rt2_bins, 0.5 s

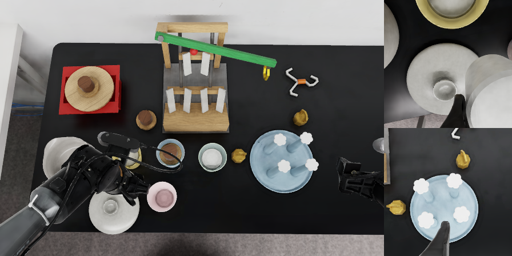R 227 -323 329, 55 -7 -83, -13 -99 0, 82. L 223 150 170, -2 -1 -100, -28 -96 1, 59. Camera 149 -6 859, 28 -1 -96, -2 -100 0

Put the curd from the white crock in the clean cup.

0 128 128 128 128 128 128 45 116 92 121 128 128 127 135
